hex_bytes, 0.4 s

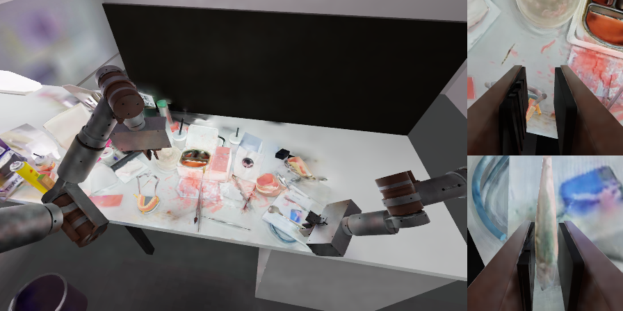R 218 630 288, -41 85 32, 60 -1 80, 12. L -245 499 470, -2 98 21, 99 0 10, 15. Base. Head 0 47. Camera 666, 0 73 68, 100 0 0

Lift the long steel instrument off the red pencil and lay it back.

800800800800800800A50800800800800800800CC0800800800800800
